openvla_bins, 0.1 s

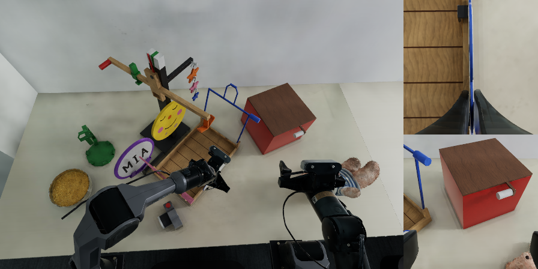R 281 88 662, -1 -48 88, 100 -1 1, 99. L 39 154 859, 18 23 96, 78 56 -28, 3. Camera 895, 2 -48 -88

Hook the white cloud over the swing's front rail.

128 128 128 128 128 128 255 128 129 129 128 128 128 0
